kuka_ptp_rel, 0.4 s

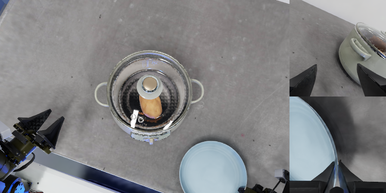R joints -29 86 44 -56 -31 -22, 207 -318 33, 9 51 -86, -15 -85 -51, 4. L joints 1 4 4 -14 19 -24, 225 246 132, 91 -32 -27, -17 -87 47, 56. Camera 193 -23 812, 24 8 -97, 32 -95 0

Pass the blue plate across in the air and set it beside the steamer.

R: PTP_REL {A1 5.45, A2 -12.91, A3 0.61, A4 -10.36, A5 -0.67, A6 6.18}
R: GRIP(0.0)
L: PTP_REL {A1 -8.68, A2 9.31, A3 12.35, A4 -12.05, A5 -4.89, A6 -3.29}
L: GRIP(39.9)
